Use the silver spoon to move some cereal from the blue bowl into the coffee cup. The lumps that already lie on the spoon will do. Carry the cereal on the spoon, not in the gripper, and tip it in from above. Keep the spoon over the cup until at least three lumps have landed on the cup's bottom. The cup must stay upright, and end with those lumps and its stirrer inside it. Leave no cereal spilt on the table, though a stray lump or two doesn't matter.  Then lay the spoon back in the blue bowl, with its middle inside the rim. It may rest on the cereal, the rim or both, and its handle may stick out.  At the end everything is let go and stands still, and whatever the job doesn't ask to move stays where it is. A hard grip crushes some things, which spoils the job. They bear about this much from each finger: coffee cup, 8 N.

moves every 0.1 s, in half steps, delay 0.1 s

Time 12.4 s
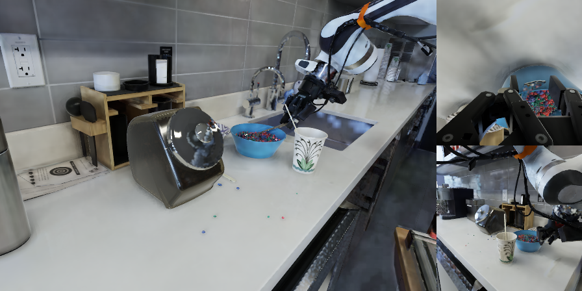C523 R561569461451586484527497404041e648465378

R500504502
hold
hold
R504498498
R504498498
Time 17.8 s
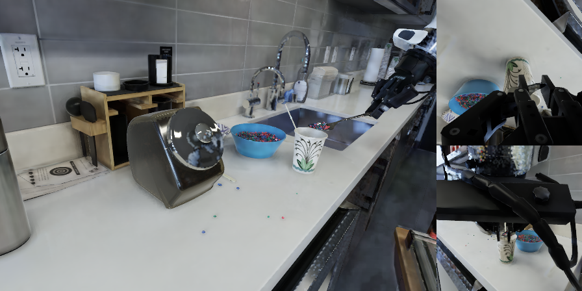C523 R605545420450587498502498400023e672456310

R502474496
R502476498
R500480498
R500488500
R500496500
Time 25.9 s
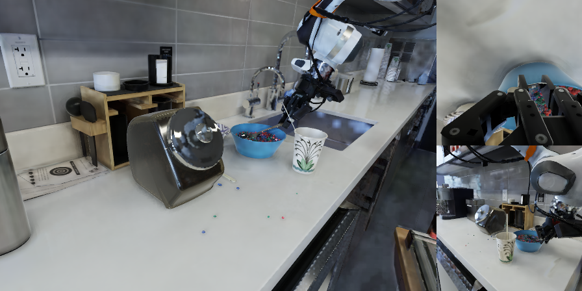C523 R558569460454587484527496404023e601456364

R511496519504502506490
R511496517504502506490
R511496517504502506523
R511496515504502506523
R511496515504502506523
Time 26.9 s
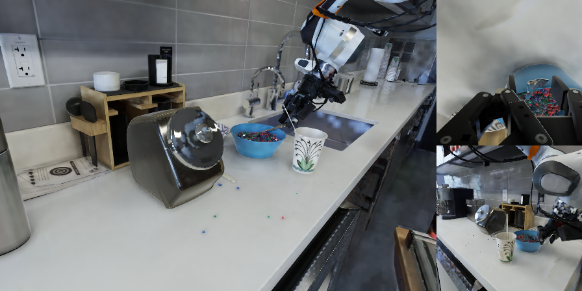C523 R560569462451586485527499404046e602457365

hold
hold
hold
hold
hold
R504492498
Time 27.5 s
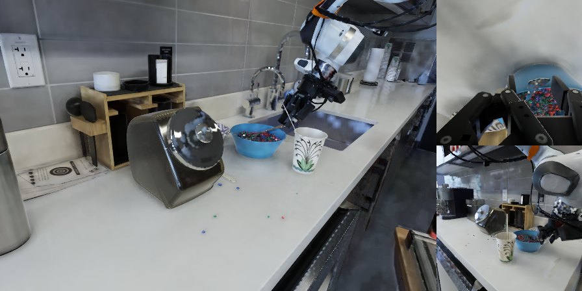C523 R560569463451586486526499404046e603456365

R508484498
R516460501
R524436503
R532416504
R536406500
R532418494
R528436491494498500500
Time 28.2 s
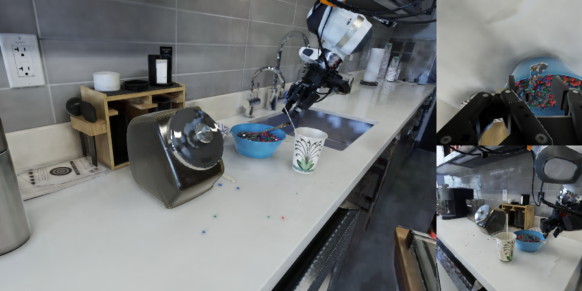C523 R563557465450586489525502403046e606454363

R521462489494498498500
R515482489494498498500
R511492488494498498500
R511494486492498498500
R511494486492498498500
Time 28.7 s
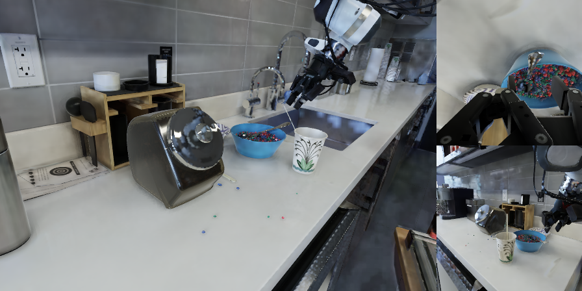C523 R564553465450586489525502403046e608452361

R511494488494498496500
R508494492
R506494496
R502494498
R500496498
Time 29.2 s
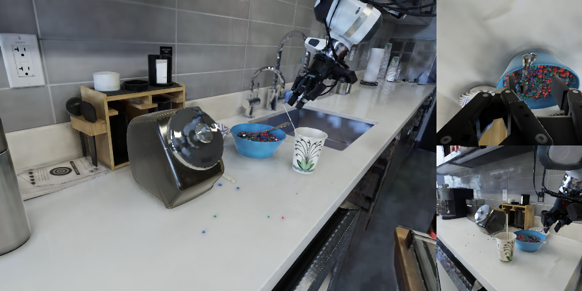C523 R566553464451586486526499404046e608452361

hold
hold
hold
hold
hold
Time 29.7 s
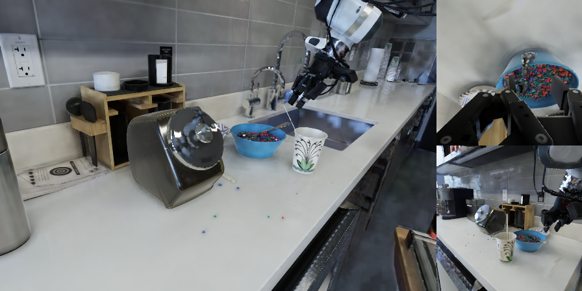C523 R566552464451586486526499404046e608452361

hold
hold
hold
hold
hold
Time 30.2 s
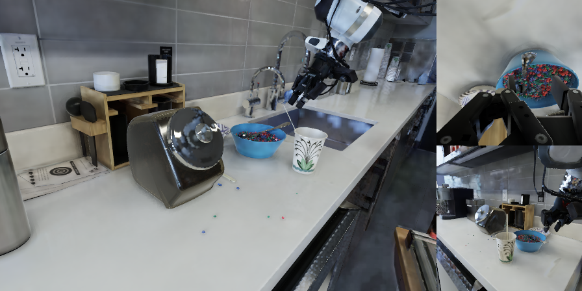C523 R566552464451586486526499404046e608452361

hold
hold
hold
hold
hold
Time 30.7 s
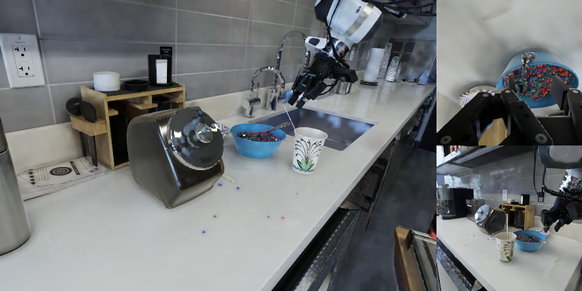C523 R566552464451586486526499404046e608452361

done
